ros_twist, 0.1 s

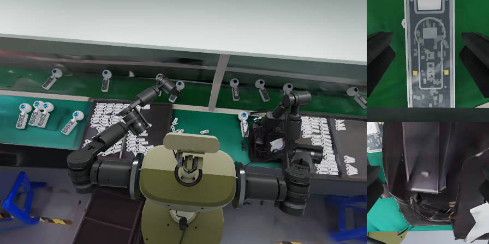R 403 -425 112, 1 0 -100, -3 -100 0, 78. L 697 130 18, 40 -16 -90, -38 -93 -1, 57. Camera -199 12 1249, 48 3 -88, 9 -100 2

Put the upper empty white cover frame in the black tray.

right_twist: {linear: {x: 0.000, y: 0.000, z: 0.000}, angular: {x: 0.00, y: 0.00, z: 0.00}}
right_gripper: {position: 0.078}
left_twist: {linear: {x: -0.041, y: -0.007, z: 0.080}, angular: {x: -0.03, y: -0.01, z: -0.02}}
left_gripper: {position: 0.058}
